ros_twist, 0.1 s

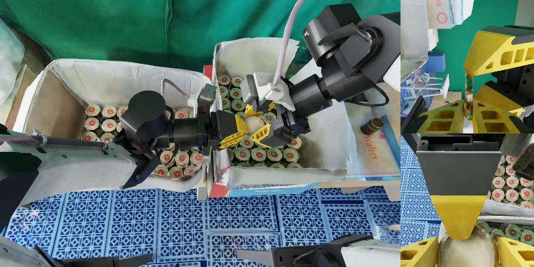R 256 -120 524, -2 64 -76, 100 4 1, 48. L 251 -98 514, 3 -100 0, 0 0 100, 5. Camera 53 5 888, 46 -5 -89, -5 -100 3

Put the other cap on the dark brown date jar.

right_twist: {linear: {x: 0.001, y: -0.002, z: 0.003}, angular: {x: 0.00, y: 0.00, z: 0.00}}
right_gripper: {position: 0.042}
left_twist: {linear: {x: 0.000, y: 0.000, z: 0.000}, angular: {x: -0.02, y: -0.01, z: -0.02}}
left_gripper: {position: 0.000}
